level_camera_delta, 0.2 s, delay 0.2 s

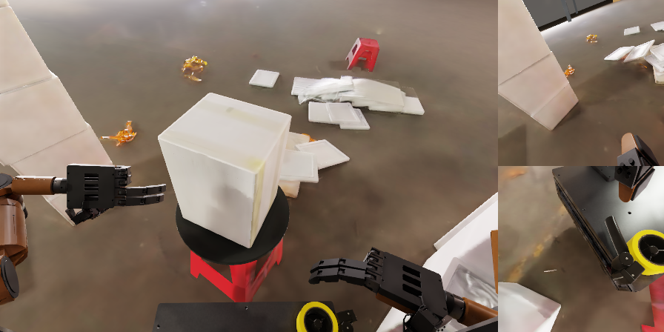R 270 647 124, -32 83 -46, 39 -32 -86, 150, tips -94 -46 167, -183 -206 117, -160 -230 113, -37 -90 43, -19 -109 36. L -433 667 501, -20 78 59, 80 -21 56, 151, tips -94 46 167, -183 208 115, -160 232 111, -37 91 43, -18 109 35. Base. Head 0 46. Camera 690, 1 72 69, 100 -1 0

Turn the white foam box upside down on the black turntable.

R504441579478480514500t500500500i500500500m500500500r500500500l500500500 L533447519467497477500t500500500i500500501m500500500r500500500l500500499 B500500500 E500500
